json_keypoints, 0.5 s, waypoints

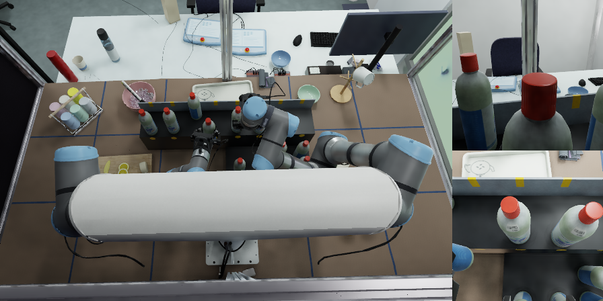R 411 -84 412, 26 0 -97, -1 -100 -1, 58. L 471 91 309, 92 -18 -34, -19 -98 0, 59. Camera -149 16 1496, 39 0 -92, -3 -100 -1
{"right": {"points": [380.4, -84.7, 527.6, 411.7, -45.4, 411.8, 410.9, -123.1, 411.3]}, "left": {"points": [360.2, 112.4, 350.2, 463.3, 52.3, 308.9, 478.3, 129.4, 308.9]}}

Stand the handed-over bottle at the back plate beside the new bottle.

{"right": {"points": [375.9, -240.4, 434.7, 407.1, -200.9, 318.9, 406.1, -279.2, 318.4]}, "left": {"points": [495.9, 65.3, 349.1, 608.4, 44.9, 307.8, 608.8, 83.9, 307.8]}}
